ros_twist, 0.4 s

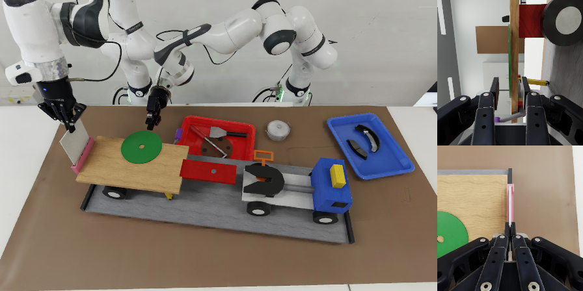R 532 -482 314, 25 -5 -97, -15 -99 1, 3. L 408 -288 182, 99 -15 -1, -1 0 -100, 30. Camera 1029 -78 907, -58 5 -81, 4 100 3

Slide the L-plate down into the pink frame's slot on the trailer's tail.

right_twist: {linear: {x: 0.015, y: -0.002, z: -0.016}, angular: {x: 0.01, y: 0.06, z: 0.00}}
right_gripper: {position: 0.000}
left_twist: {linear: {x: 0.000, y: 0.000, z: 0.000}, angular: {x: 0.00, y: 0.00, z: 0.00}}
left_gripper: {position: 0.030}
